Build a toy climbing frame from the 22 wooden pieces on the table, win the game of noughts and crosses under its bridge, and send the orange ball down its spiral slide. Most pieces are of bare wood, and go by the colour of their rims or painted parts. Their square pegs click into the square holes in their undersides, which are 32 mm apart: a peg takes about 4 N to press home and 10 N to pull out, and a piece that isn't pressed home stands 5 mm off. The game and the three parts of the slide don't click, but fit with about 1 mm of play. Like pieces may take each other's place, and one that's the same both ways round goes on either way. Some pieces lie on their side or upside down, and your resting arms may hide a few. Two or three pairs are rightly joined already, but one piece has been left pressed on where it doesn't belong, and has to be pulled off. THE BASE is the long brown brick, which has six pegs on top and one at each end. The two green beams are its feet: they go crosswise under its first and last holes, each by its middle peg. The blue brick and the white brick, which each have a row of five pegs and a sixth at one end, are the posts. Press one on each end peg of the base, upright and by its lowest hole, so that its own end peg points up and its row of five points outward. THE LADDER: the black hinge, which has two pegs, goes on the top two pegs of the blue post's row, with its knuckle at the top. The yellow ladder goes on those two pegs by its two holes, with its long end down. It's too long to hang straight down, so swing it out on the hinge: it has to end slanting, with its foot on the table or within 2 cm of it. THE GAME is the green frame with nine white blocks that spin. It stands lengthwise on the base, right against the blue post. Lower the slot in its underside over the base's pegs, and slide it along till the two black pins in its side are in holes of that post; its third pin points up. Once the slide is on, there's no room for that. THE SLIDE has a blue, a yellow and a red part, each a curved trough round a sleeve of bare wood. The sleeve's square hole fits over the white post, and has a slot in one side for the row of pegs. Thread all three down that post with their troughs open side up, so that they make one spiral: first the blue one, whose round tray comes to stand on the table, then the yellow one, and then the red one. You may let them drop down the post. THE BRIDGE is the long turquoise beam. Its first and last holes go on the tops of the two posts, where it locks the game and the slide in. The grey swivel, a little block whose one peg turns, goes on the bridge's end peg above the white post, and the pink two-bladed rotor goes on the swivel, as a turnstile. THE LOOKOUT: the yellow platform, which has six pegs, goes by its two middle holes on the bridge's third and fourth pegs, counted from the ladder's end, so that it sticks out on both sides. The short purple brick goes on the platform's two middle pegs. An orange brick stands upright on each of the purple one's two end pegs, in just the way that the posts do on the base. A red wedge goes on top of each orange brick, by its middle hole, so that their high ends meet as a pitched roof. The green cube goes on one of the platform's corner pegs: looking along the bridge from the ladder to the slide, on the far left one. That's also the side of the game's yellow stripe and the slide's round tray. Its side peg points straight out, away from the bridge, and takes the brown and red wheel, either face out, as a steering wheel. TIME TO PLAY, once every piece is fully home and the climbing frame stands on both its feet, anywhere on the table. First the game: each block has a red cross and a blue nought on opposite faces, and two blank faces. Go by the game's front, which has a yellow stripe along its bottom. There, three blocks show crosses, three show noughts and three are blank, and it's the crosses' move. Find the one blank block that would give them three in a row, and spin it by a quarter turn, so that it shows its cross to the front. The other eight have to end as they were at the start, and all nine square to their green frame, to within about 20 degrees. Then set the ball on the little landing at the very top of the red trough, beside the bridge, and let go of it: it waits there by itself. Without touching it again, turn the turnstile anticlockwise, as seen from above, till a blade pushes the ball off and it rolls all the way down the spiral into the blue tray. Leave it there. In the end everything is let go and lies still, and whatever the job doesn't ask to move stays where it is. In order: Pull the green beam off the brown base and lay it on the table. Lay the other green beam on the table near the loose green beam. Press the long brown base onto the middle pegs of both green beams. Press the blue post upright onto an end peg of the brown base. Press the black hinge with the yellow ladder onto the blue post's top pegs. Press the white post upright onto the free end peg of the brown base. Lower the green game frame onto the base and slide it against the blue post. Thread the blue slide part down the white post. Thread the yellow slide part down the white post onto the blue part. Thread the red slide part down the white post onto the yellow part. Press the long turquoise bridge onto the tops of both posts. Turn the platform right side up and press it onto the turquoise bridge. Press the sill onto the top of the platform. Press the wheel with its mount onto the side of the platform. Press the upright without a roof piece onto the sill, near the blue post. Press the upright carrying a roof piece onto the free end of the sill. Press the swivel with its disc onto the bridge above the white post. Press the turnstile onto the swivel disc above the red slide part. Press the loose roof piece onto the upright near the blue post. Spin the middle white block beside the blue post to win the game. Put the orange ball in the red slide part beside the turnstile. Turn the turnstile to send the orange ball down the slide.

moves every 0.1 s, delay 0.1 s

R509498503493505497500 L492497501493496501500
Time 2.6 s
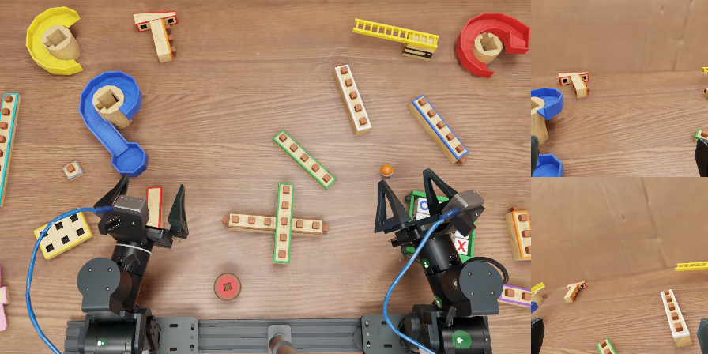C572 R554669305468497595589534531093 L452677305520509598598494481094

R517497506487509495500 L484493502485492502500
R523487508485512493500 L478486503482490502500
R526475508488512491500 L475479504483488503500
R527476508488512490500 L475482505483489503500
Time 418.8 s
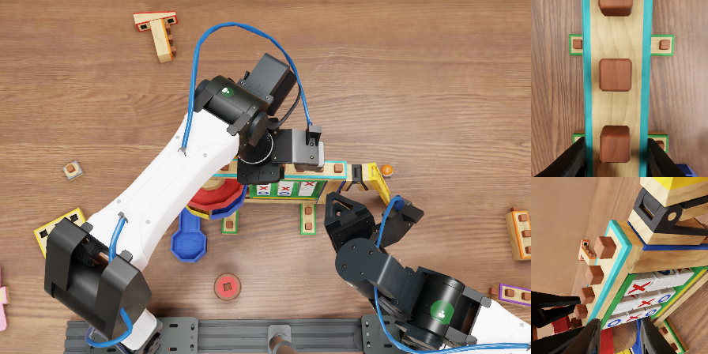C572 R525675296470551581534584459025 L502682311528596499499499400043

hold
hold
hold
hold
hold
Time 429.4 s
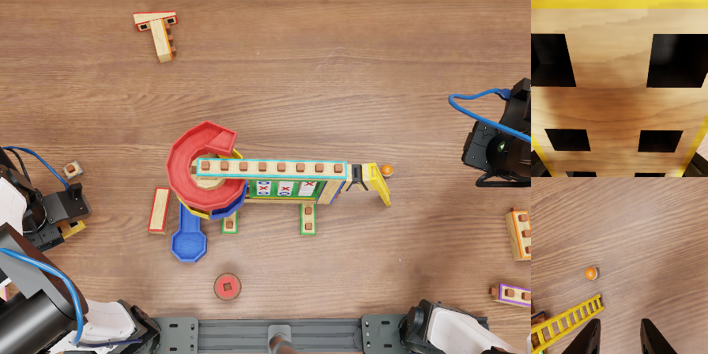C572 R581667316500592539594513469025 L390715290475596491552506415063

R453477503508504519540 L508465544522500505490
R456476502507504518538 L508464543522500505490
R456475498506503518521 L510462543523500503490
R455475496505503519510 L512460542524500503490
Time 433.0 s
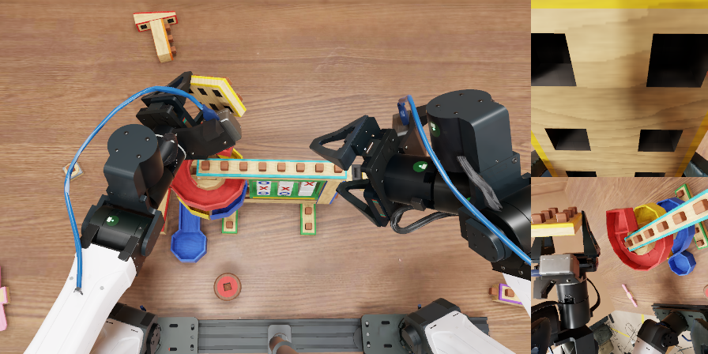C572 R517637297429562532549577459085 L475652333534521592545582464063

L536492475508511492490
L534493474507511492490
L533493472506512492490
L532493470506512491490
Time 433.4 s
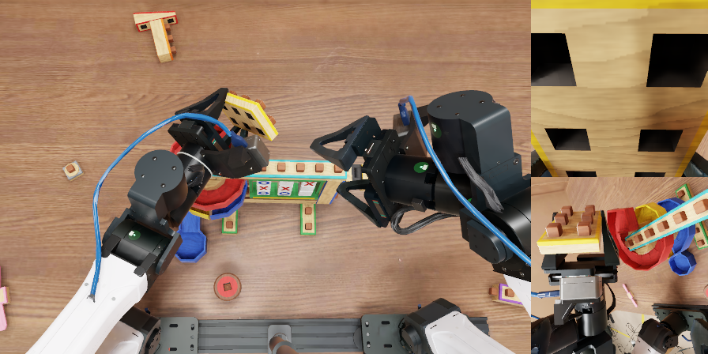C572 R517636297429562532549577460085 L488652327547512587546581463063

L529493471506511491490
L519494478504508493490
L513494480503506494490
L511493481503505494490
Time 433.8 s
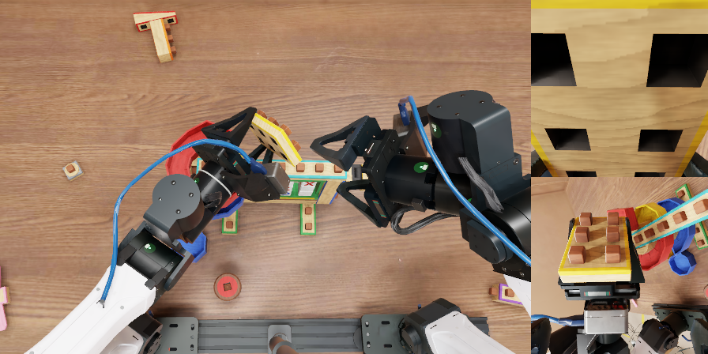C572 R517636297429562532549577460085 L498653319558506581547579461063

L511491480504506494490
L509491483504505494490
L507492486503504495490
L505493487503503496490
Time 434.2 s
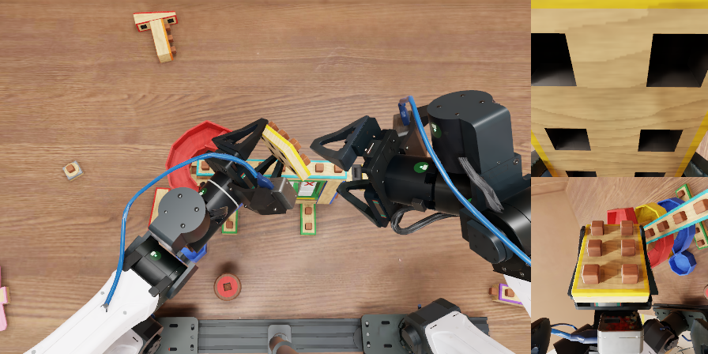C572 R517636297429562532549577460085 L502653315563502578547578460063

L504493488503503496490
L504492488503503496490
L504491488503503496490
L503491489503502496490
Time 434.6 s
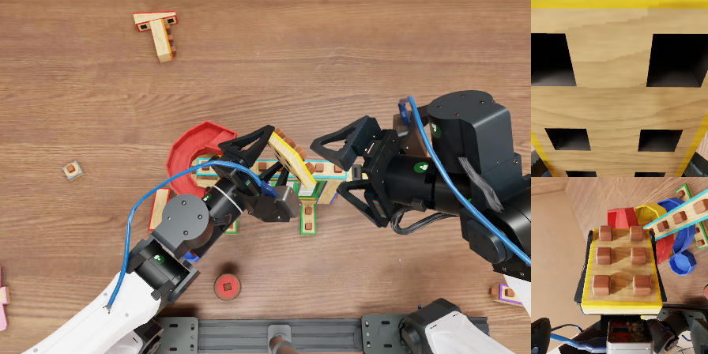C572 R517636297429562532549577460085 L504653313565501576547578459063

L501491491502501496490
L499492494502501496490
L498491495502500496490
L498492495502500497490
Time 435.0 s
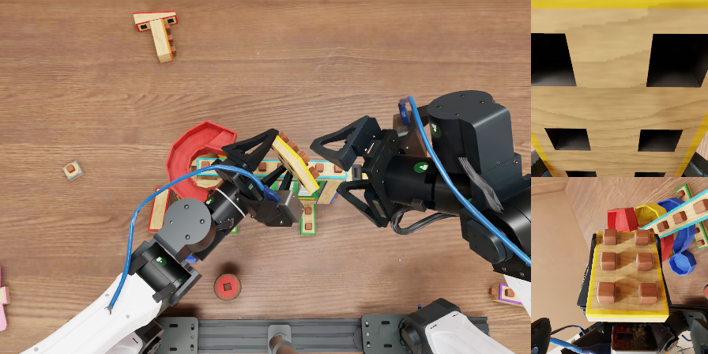C572 R517636297429562532549577460085 L505653311567499575547578458063

L498492495502500497490
L498492495502501498490
L498493496502501498490
L499495497
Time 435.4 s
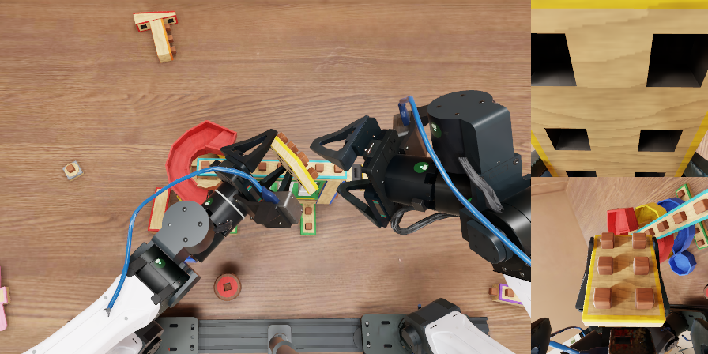C572 R517636297429562532549577460085 L505651310567498575549577459063

hold
hold
hold
R491506502499500502500
R484511503498501503500
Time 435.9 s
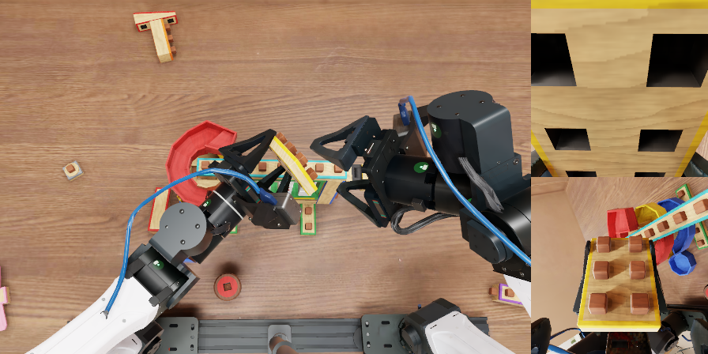C572 R517636297428562533549578460085 L505651310566496575549577460063

R486512502497501502500
R490512503497503501500
R491510506498503500500
R492511506498503500500
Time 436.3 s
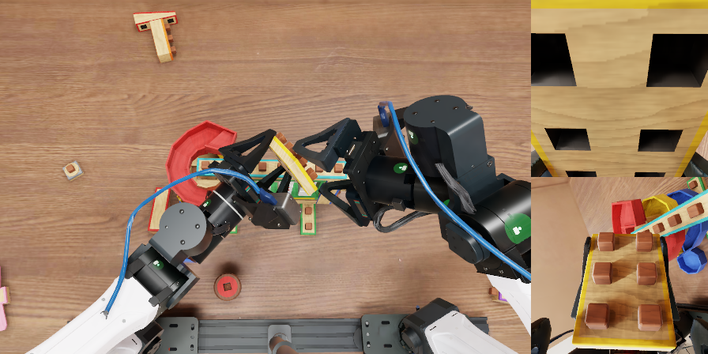C572 R511640297426559531547579461085 L505651310566496575549577460063

R496508505498503499500
R496509505498502498500
R495508506
R494509507
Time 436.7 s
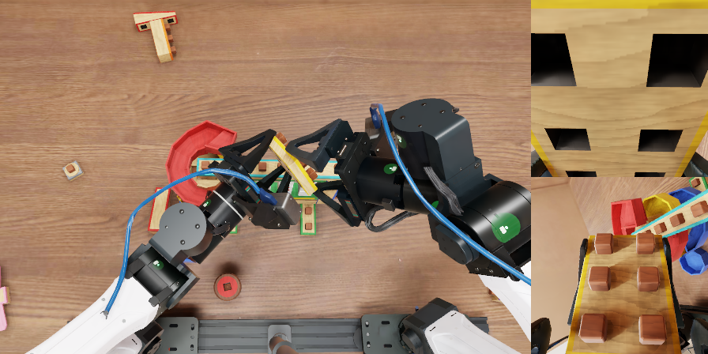C572 R509641298425559531546579460085 L505651310567496575549577460063

R494510507
R494510506
R496509505
R498507504
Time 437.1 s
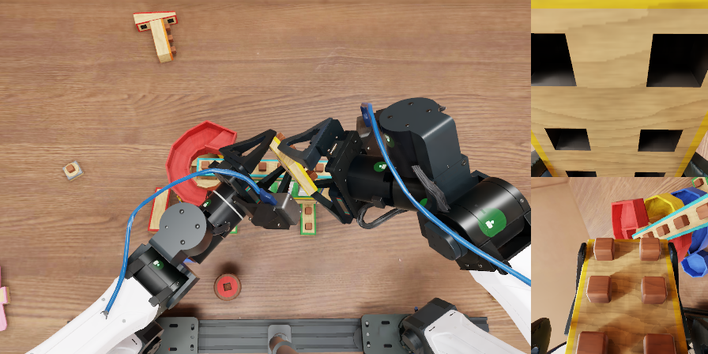C572 R507643299425559531546579460085 L505651310567496574549577460063

R500505504
R500504504
R500504504
R500504504
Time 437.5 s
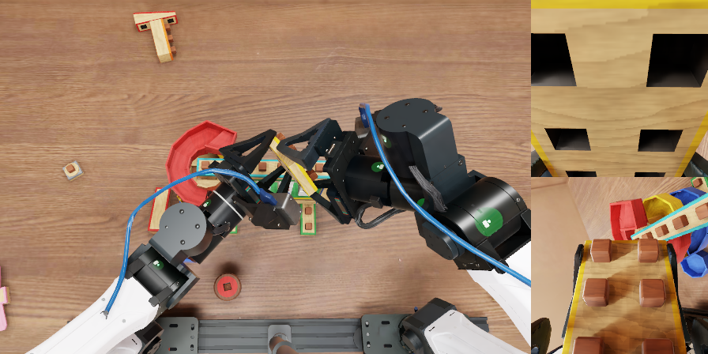C572 R507643299426559531546579460085 L505651310567496574549577460063

R500503503
R500502502
hold
hold
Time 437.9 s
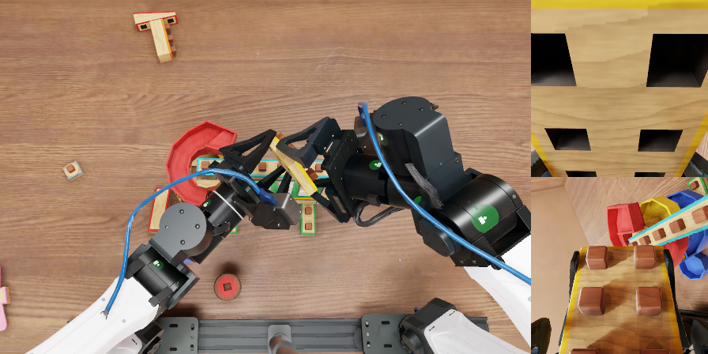C572 R507644300427560531547578459085 L505651310567496574549577460063

R500500500500500500460
R500500500500500500460
R500500500500500501460
R500500500500500501460
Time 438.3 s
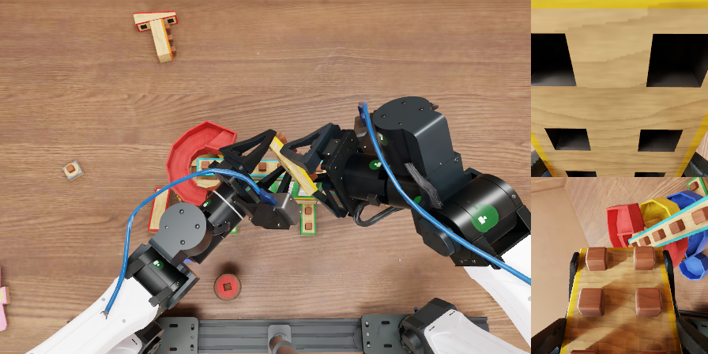C572 R507644300427560531547578459063 L505651310567496574549577460063

R500500500500500501460
R500499500500500500460
hold
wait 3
L500499500500500500521
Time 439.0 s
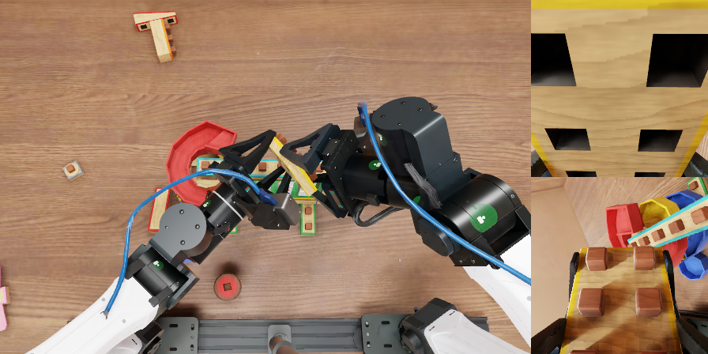C572 R507645300427561531547578458063 L505651310567497574549577459063

L500499500500500500521
L500499500500500500518
hold
hold
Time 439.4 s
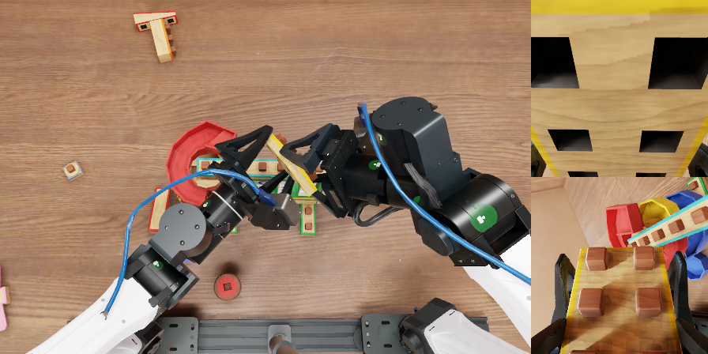C572 R507645300427561531547578458063 L505651310567496574549577460083

hold
L494500493
L488500487
L485501484
L490507490
L493511493
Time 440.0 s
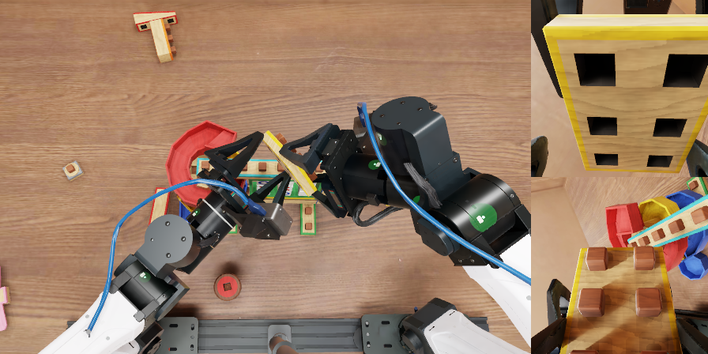C572 R507645300427561531547578458063 L501648306567494574550577461083

L493512493
L492511492
L493511493
L494512494
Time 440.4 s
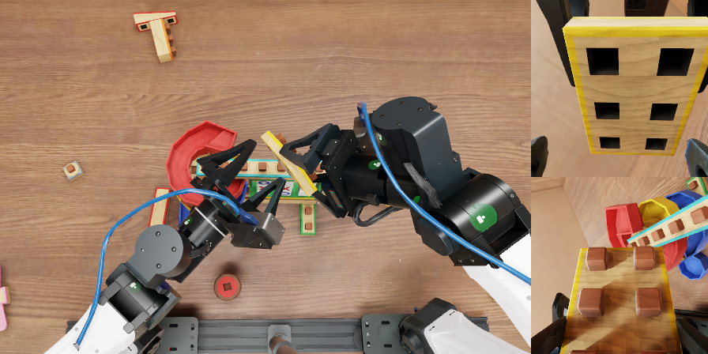C572 R507645300427561531547578458063 L499648303567494574551577461083

L495513494
L495512494
L496513496
L497512499
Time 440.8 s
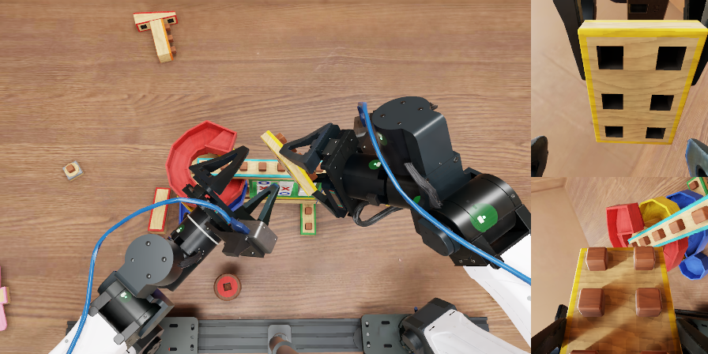C572 R507644300427560531547578458063 L497647300567492574551577462083

L499512500
L500513501498499502500
L500512501498499502500
L499512501498499502500
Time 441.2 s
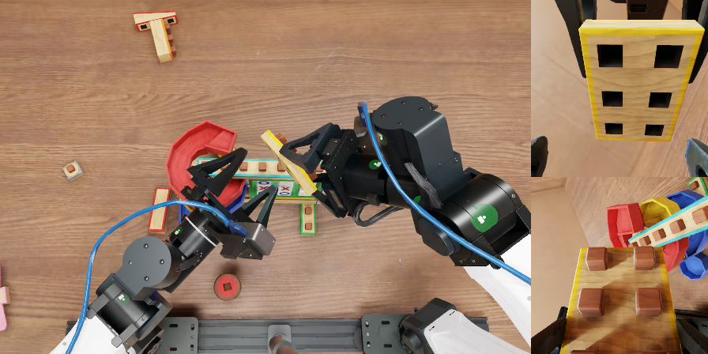C572 R507644300427560531547578458063 L496648300567493574551577462083

L500508501
L500505501
L500503501
hold
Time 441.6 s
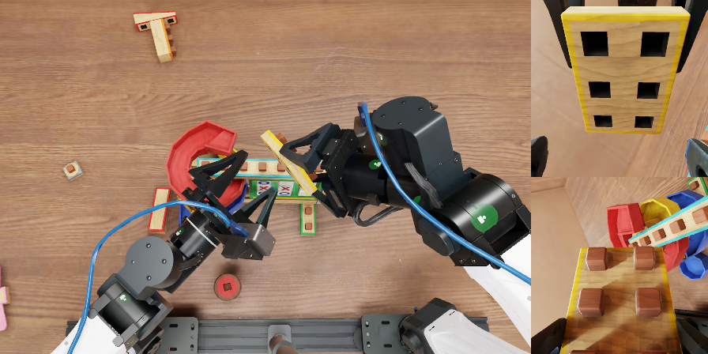C572 R507644300427560531547578458063 L496650300567494574550577461083

hold
hold
hold
R500506503506500494490 L489497509495495501500
R499511506512499488490 L478493518490490502500
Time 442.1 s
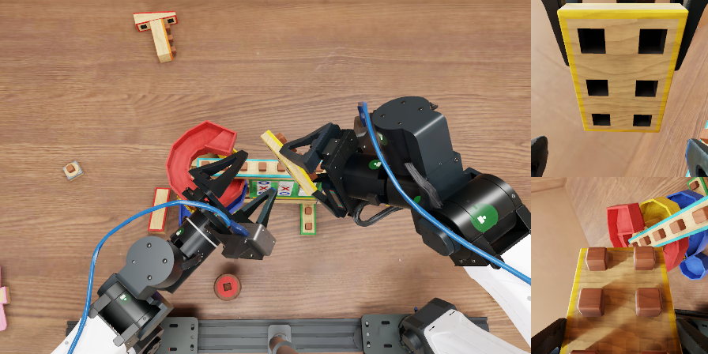C572 R507644300427561532547578459063 L496651300567497574549577459083

R499516508516498483490 L470489520487487500500
R501518511519498480490 L468480517488486497500
R503518512520498479490 L467486511486486497500
R504519513520499478490 L465488508486486497500
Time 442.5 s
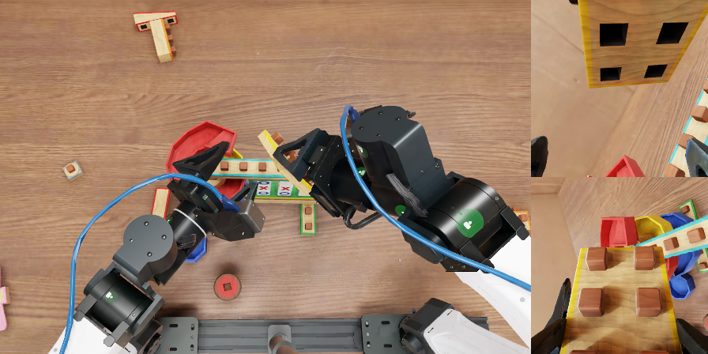C572 R505647301435565539558576471063 L488657306556518581548572451083

R505522513519499477490 L464486504487485495500
R506525513518500475490 L464486502488485495500
R508527512517501474490 L467490501487485495500
R509527512517501474490 L469494502486485495500
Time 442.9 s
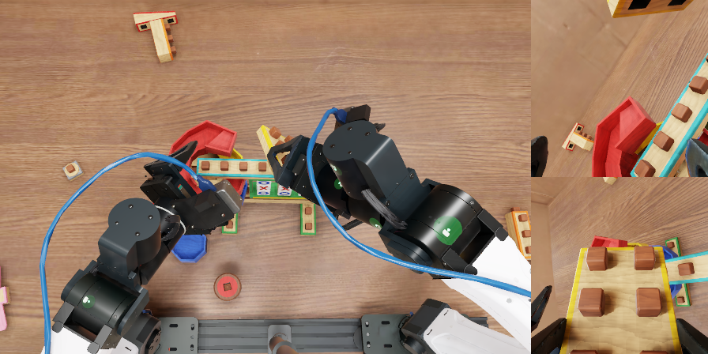C572 R505650303447568550573567486063 L476660307542537583555563445083

R510525512517502474490 L469494500485484495500
R510524511517502473490 L468495498484483494500
R510523510517502473490 L469491498486482493500
R511523510517503473490 L471489498488482492500
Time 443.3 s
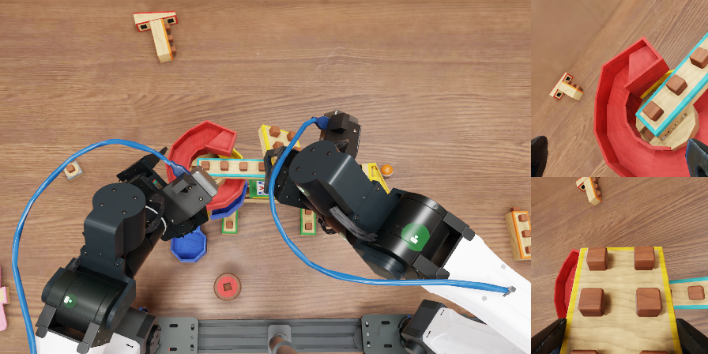C572 R505655306462569561586551496063 L465664305527555579565550443083

R512522509517504473490 L473489500489482492500
R513522508516505472490 L474491502489481491500
R513520507517506473490 L475491504490481491500
R513519506517506473490 L476492506490480491500
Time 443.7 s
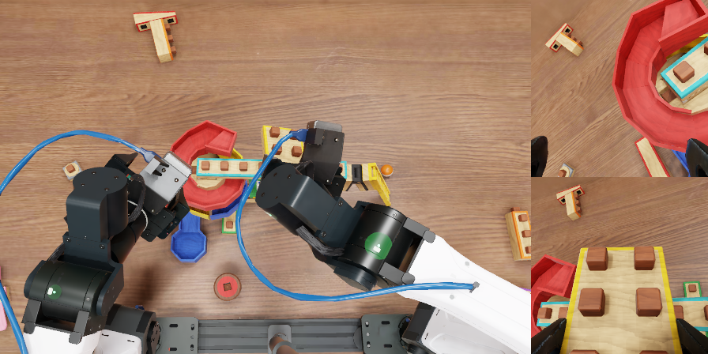C572 R505659307479566572595530501063 L455665304514567573578538450083

R513517505518506474490 L476491508491480490500
R513515504518506475490 L476492509491479490500
R513522503513505481490 L475493510492479490500
R512529502509504487490 L476493511492479490500
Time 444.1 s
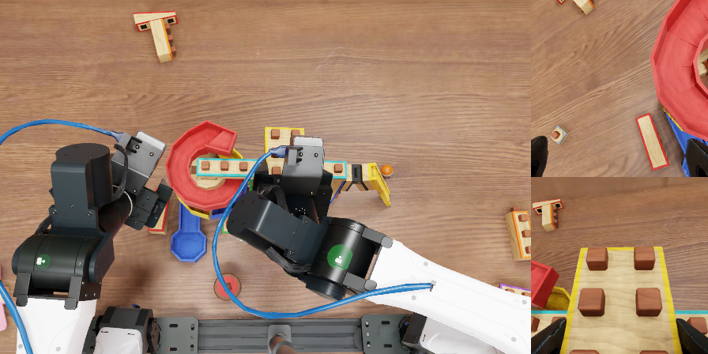C572 R506663308493558581599511501063 L448666306505576565588527462083

R511525501505503491490 L475493511493478490500
R510517499503502492490 L474494511493478490500
R508510499502501494490 L473495510493478490500
R507508499502501495490 L473496509494478490500
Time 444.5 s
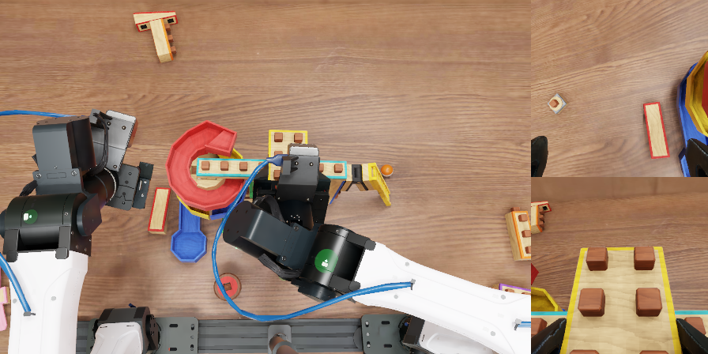C572 R507668309499553585600504498063 L438670309496585552597515482083

R506509499502501495490 L473495508495478490500
R506509498502500495490 L473497507495478490500
R505507499501500496490 L482495506498484493500
R504504499 L485495504498486494500
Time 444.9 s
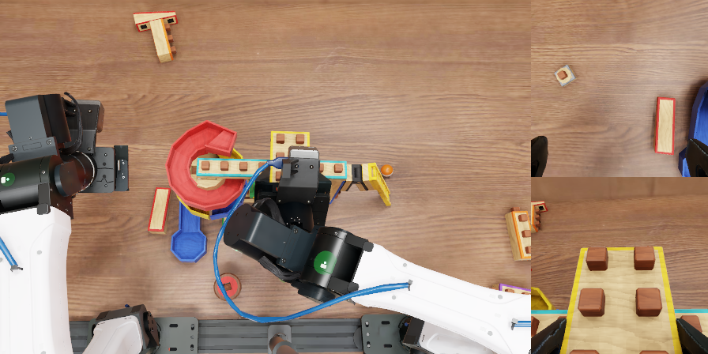C572 R508670308501552586600501498063 L429672311492591541600507503083

L485494502498486494500
L482495503498485494500
L488495503499489496500
L490494503500491496500
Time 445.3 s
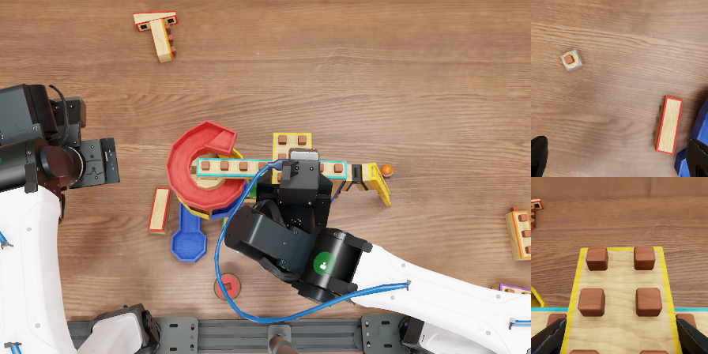C572 R509670308502551586600499498063 L424674311491593535599504515083

L490493502500492497500
L489493502500491497500
L490494502500491497500
L489494502500491497500
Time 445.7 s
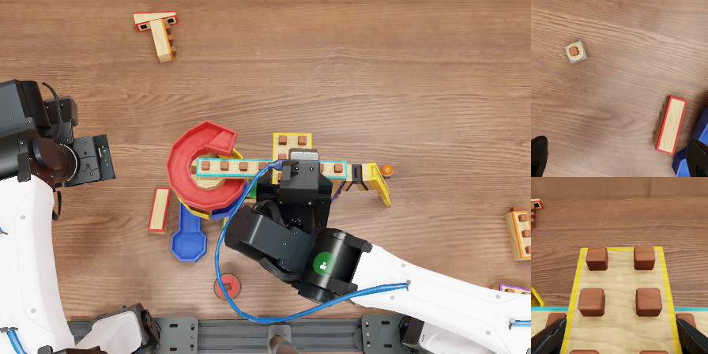C572 R509671308502551586600499498063 L422675311491595531597501523083

L488494501500491497500
L491493502501493498500
L494492502502495499500
L496491502503497499500
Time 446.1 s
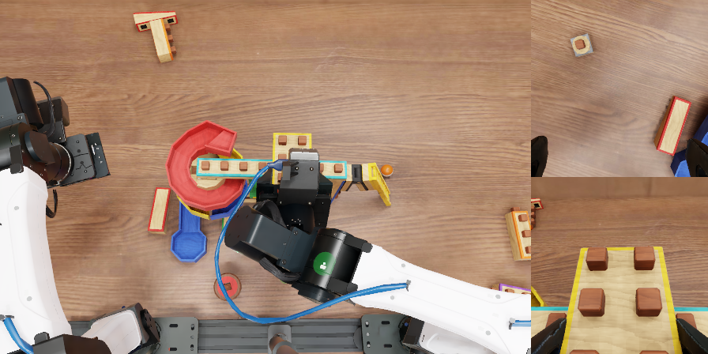C572 R509671308502551586600499498063 L419676310491596528596500529083

L496491502503497499500
L496491502503497499500
L497491503502498499500
L498492503
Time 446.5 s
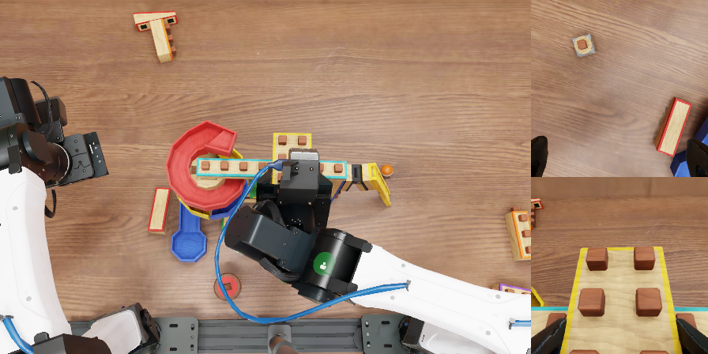C572 R509671308502551586600499498063 L419675310491596528595500530083

L500495502
hold
hold
hold
